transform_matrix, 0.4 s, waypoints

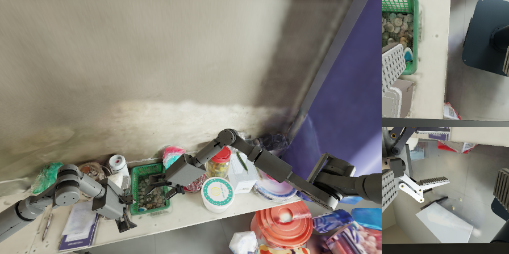R 378 119 355, -18 69 -71, 18 -68 -71, 81. L 354 212 254, 9 -31 -95, -97 -25 -1, 81. Base. Head 0 41. Camera 57 1 957, 75 0 -66, 0 -100 1
right matrix: 0.967 0.181 -0.177 0.378 0.253 -0.682 0.687 0.119 0.004 -0.709 -0.705 0.355; gripper: 0.081
left matrix: 0.233 -0.969 0.085 0.354 -0.918 -0.248 -0.309 0.212 0.321 -0.006 -0.947 0.254; gripper: 0.081
base: 0.000 0.000 0.000
head: 0.000 0.717

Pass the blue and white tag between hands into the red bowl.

right matrix: 0.967 0.182 -0.177 0.378 0.254 -0.681 0.687 0.119 0.005 -0.710 -0.705 0.354
left matrix: 0.233 -0.969 0.085 0.354 -0.918 -0.248 -0.310 0.212 0.321 -0.006 -0.947 0.254
base: 0.019 0.003 -0.007
